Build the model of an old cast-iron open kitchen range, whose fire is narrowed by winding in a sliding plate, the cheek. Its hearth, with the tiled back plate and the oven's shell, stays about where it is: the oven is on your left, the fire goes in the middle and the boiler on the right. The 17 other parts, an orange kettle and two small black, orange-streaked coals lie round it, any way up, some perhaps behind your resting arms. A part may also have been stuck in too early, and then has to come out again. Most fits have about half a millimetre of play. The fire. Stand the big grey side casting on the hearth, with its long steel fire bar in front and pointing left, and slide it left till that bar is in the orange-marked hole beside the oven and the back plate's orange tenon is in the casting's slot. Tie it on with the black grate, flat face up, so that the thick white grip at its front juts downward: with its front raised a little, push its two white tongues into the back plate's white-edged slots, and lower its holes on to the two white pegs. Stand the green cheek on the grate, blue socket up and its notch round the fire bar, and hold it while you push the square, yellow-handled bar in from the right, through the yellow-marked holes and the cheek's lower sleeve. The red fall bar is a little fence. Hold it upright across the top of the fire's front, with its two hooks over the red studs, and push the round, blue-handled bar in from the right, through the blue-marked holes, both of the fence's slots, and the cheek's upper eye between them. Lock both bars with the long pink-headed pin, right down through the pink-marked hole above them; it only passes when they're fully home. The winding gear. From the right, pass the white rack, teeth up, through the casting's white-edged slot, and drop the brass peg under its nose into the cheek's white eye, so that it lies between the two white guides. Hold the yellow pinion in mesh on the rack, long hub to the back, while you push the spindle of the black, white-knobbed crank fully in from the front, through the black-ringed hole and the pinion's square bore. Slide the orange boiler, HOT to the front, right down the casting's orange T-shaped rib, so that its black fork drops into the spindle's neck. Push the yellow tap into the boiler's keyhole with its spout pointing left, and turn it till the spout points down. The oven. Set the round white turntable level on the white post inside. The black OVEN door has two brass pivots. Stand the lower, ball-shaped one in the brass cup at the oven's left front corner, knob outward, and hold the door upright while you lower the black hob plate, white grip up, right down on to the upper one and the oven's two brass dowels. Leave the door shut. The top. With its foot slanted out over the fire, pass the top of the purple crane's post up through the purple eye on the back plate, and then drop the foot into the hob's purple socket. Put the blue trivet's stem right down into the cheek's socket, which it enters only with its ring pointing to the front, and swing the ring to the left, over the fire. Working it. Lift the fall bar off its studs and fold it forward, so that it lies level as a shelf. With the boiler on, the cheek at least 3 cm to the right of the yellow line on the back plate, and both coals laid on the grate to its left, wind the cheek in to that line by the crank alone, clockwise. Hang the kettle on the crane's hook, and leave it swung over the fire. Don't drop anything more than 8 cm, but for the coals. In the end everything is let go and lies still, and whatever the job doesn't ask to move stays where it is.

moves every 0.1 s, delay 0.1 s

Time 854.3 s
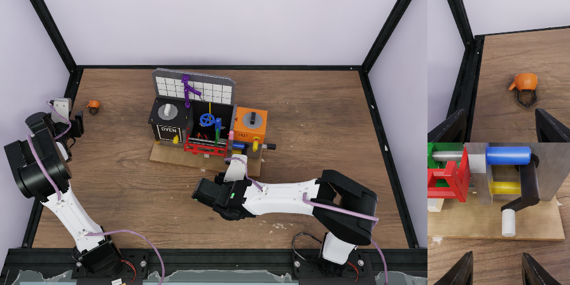C559 R515728355509562578599502487038 L382727412503536593600505495056

R510493507507503497500 L524506509498509493500
R510493506507503497500 L524506509498509493500
R510493506507503497500 L525505509498509493500
R510493507507503497500 L524504509498509493500
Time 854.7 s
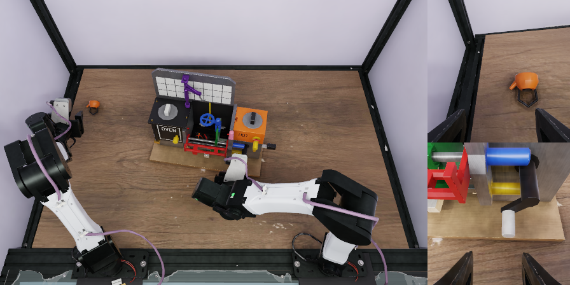C559 R515728355509562578599502487038 L382727412503537593600505495056

R510493507507503497500 L524504509498509493500
R510493507507503497500 L524504509498509493500
R510493506507503497500 L525504508498509493500
R510493506507503497500 L525505508498509493500
R509492506507503497500 L525505507498509493500
R508491507507503497500 L525507506497509493500
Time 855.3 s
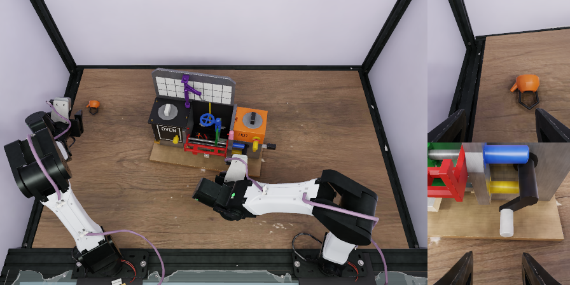C559 R516728355509562578599502487038 L382727413503536593600505495056

R508491507507503497500 L525506506497509493500
R508491507507503497500 L525506506497508493500
R508491507507503497500 L525507506497509493500
R508491507507503497500 L525507506497509493500
R508491506507503497500 L524507506497508493500
R506493505506502498500 L524507505497508493500
